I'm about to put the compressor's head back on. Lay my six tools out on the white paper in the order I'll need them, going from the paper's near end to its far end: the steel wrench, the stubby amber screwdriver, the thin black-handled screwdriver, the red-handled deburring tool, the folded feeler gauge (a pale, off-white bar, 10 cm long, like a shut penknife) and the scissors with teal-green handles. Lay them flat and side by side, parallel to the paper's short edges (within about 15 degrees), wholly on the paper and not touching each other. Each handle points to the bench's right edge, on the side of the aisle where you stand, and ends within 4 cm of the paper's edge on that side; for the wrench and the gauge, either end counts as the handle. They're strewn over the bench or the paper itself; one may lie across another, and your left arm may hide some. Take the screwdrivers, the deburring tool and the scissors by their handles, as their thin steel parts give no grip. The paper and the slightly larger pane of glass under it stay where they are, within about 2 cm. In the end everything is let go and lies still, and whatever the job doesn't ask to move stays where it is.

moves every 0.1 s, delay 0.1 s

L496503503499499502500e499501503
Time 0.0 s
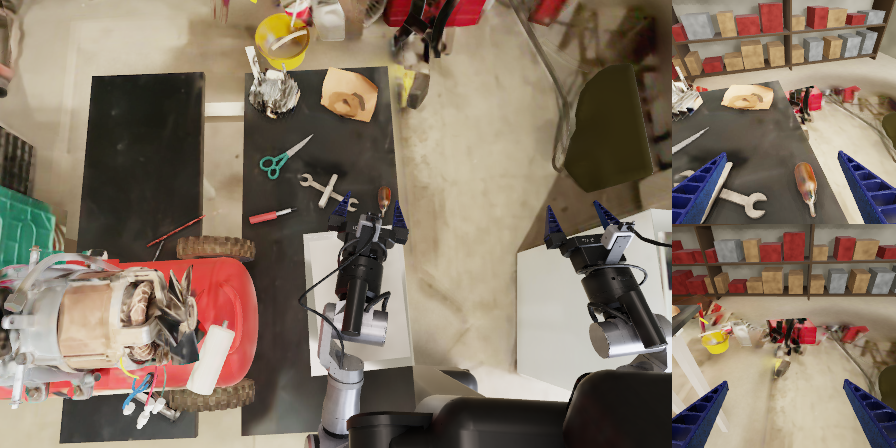C578 R628717309490525596599502510104e644711178 L520717314519524595598501480104e499714185

L484510511497498506500e498503512
L466518522495496511500e496504524
L448523531492493516500e494505536
L433524536490490518500e494503546
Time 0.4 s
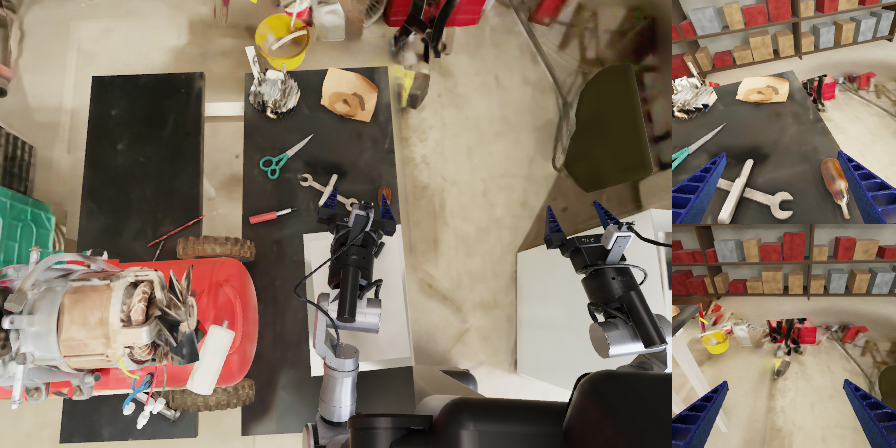C578 R628717309490525596599502510104e644711178 L507724323509533594598516485104e498715195

L422520538488488518500e494500554
L416516534485487516500e495495560
L419510529483486511500e497489563
L427507521482486506500e499483563
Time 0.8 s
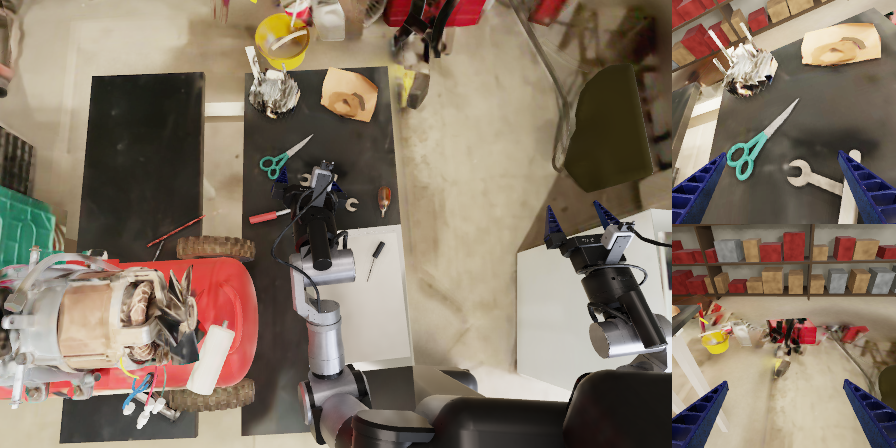C578 R628717309490525596599502510104e644711178 L478731335486549586593535495104e497714214

L442506514482489501500e502478560
L460506509483491496500e503474555
L478505505484494493500e504472548
L494504503486498491500e505472541
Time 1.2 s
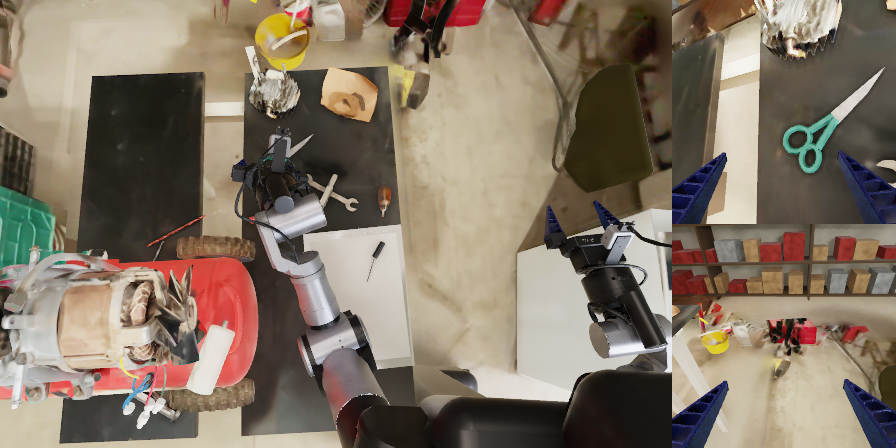C578 R628717309490525596599502510104e644711178 L455734340474572564594535499104e498704239

L505502502488500490500e504475532
L509501501491501492500e503480523
L507500501495501495500e503488513
L503501500498500497500e501496505
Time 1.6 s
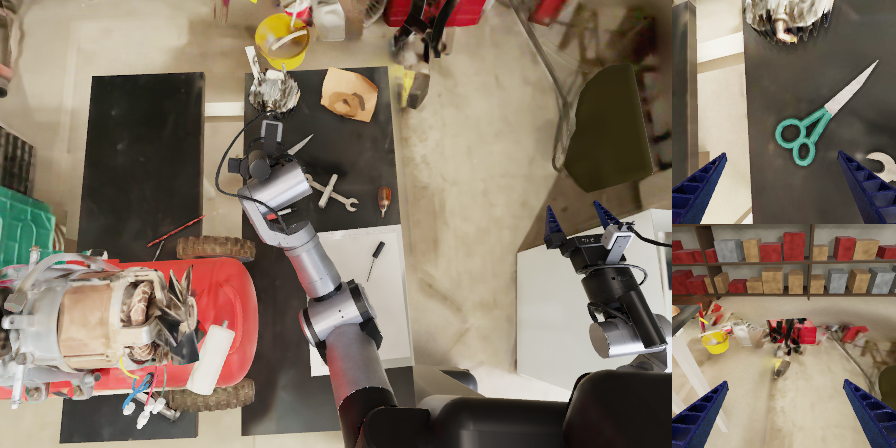C578 R628717309490525596599502510104e644711178 L457735341482582555597525495104e499696250

hold
hold
hold
hold
L501502498499494496460
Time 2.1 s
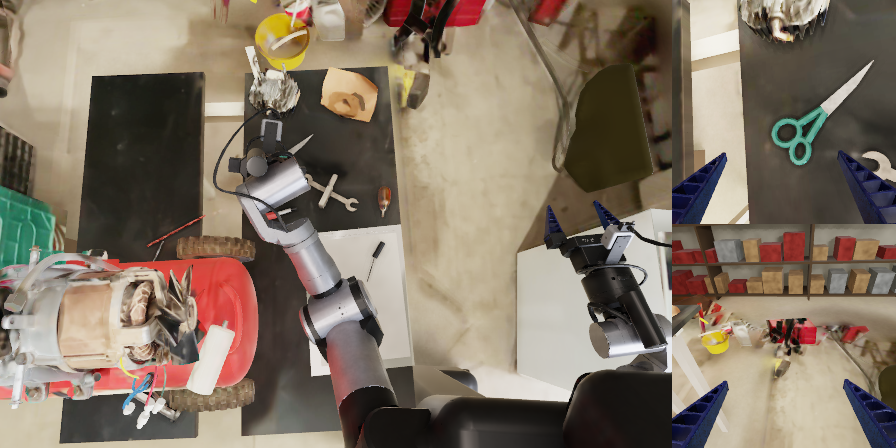C578 R628717309490525596599502510104e644711178 L457735341483583554597523494104e499694251

L502505497498488493460
L502505496497486492460
L503506496497486491460
L502503498498492495473
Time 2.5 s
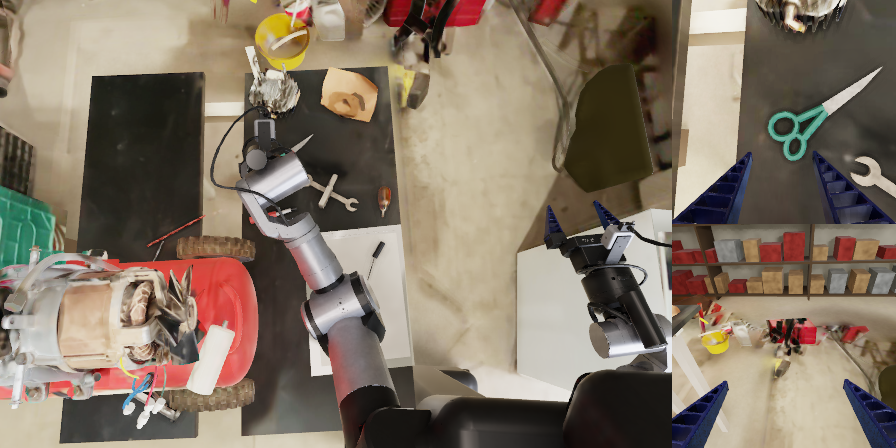C578 R628717309490525596599502510104e644711178 L458737339483586547598512513040e500692254

L501501499499498499490
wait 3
Le500500500
L500501499500498498500e499499501
L501501499499495497500e498497502
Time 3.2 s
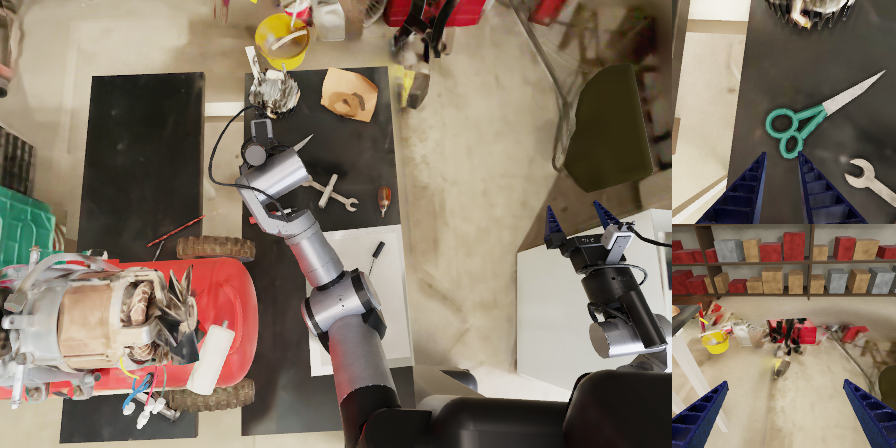C578 R628717309490525596599502510104e644711178 L458737339484587546598510516031e500691255

L501501498498492495500e496495503
L502501498498491495500e496494503
L502502497498489494500e496494503
L502503495497487493500e495493504
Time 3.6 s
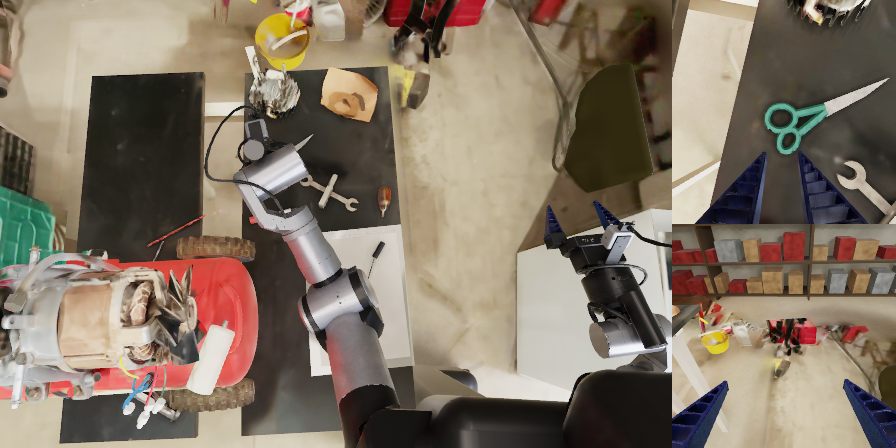C578 R628717309490525596599502510104e644711178 L459738338484589542596504528031e499689256

L501502494496485493500e494491504
L501502493496483493500e493490505
L501502491496482493500e493490505
L500502490495480493500e493489505
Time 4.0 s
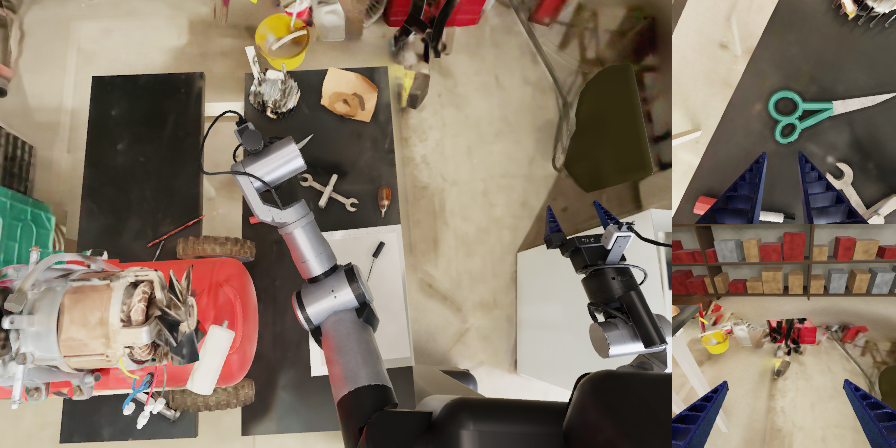C578 R628717309490525596599502510104e644711178 L459739335485593533586495551031e496685258

L499501489494479493500e492487506
L499500487494479494500e492487505
L498500485494477495500e493488504
L497500485494477496500e493488504
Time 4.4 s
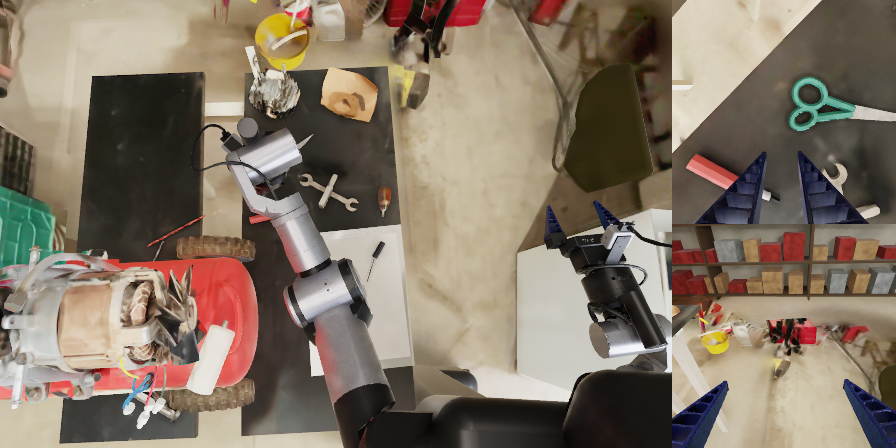C578 R628717309490525596599502510104e644711178 L459740329486597519559493580031e493680260

L496499484494477496500e493487504
L496498483494477497500e493487504
L496497483494477498500e493487503
L496497483493478499500e493487503
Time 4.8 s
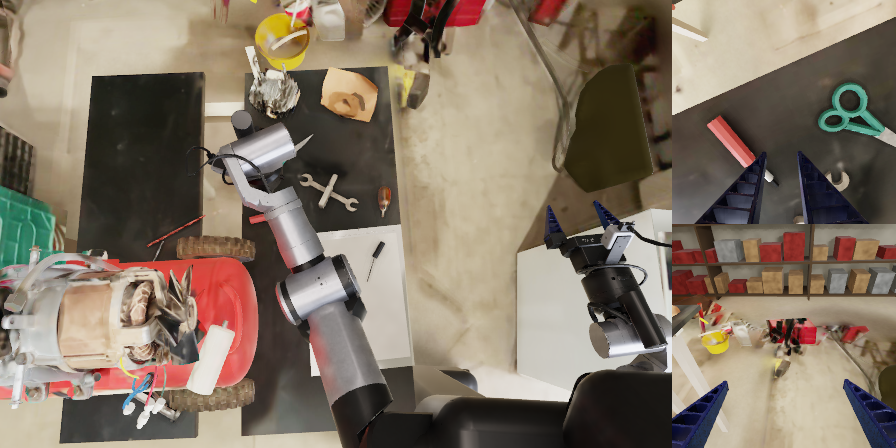C578 R628717309490525596599502510104e644711178 L457739323486599507531498595031e491675261

L496497483494479499500e493487503
L496496483494481500500e495491501
L496496484495482500500e495491501
L496496487496484500500e496492501
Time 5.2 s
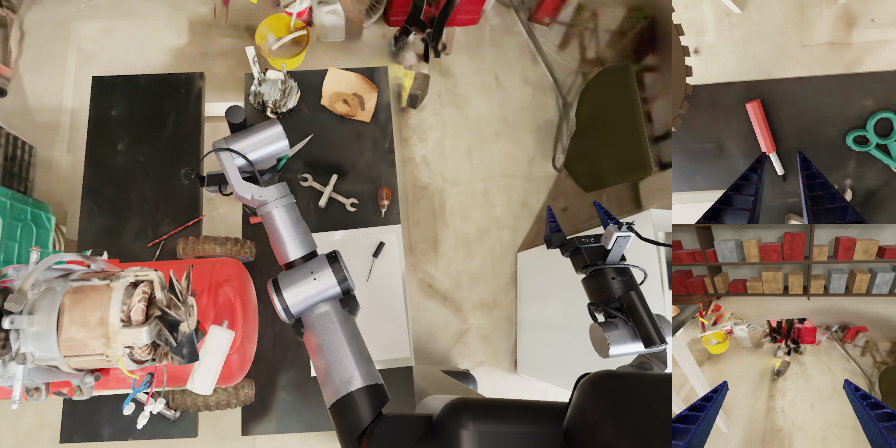C578 R628717309490525596599502510104e644711178 L455737315487599494500507600031e488671262

L496498488496487501500e496493501
L498497490497490501500e497495500
L499498493497493501500e498496500
L498499496499495500500e498496501
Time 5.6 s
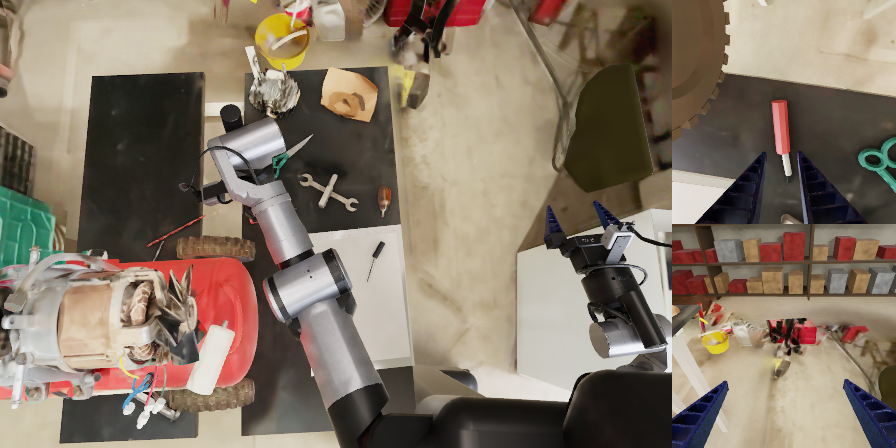C578 R628717309490525596599502510104e644711178 L454736311488598486482512598031e487668262

Le499499500
hold
hold
hold
